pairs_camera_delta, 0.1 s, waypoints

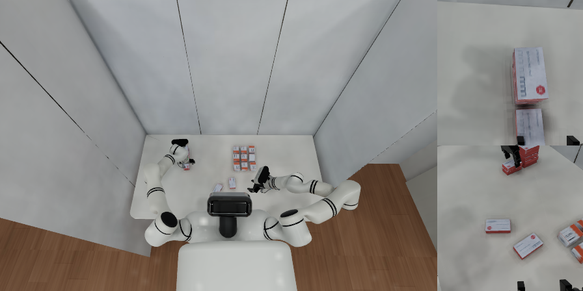R 189 224 1295, -47 20 86, 46 -77 43, 49. L -200 114 1481, 2 26 96, 100 -5 -1, 58. Camera 1396, -2 -50 -87

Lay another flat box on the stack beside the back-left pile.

R: position x=+0 y=+0 z=+0 rotation rx=+0.1 ry=+0.7 rz=+0.7 grip=+1 | L: position x=+21 y=+20 z=-28 rotation rx=+0.0 ry=+0.8 rz=+2.6 grip=+2
